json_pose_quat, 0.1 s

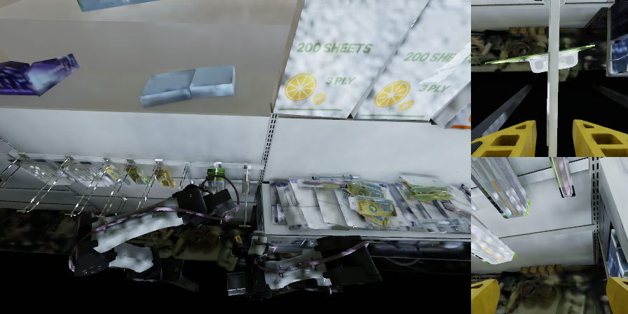R 110 -54 92, 87 16 -46, 5 -97 -25, 74. L 161 98 193, 34 0 -94, 1 -100 0, 25. Camera -99 -8 882, 62 2 -79, 5 -100 1
{"right": {"position": [0.110, -0.054, 0.092], "rotation": [0.121, -0.854, 0.041, -0.504], "gripper": 0.074}, "left": {"position": [0.161, 0.098, 0.193], "rotation": [0.001, -0.985, -0.004, -0.170], "gripper": 0.025}}

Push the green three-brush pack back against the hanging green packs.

{"right": {"position": [0.125, -0.105, 0.101], "rotation": [0.098, -0.874, 0.097, -0.465], "gripper": 0.068}, "left": {"position": [0.172, 0.101, 0.182], "rotation": [0.006, -0.985, 0.001, -0.174], "gripper": 0.024}}
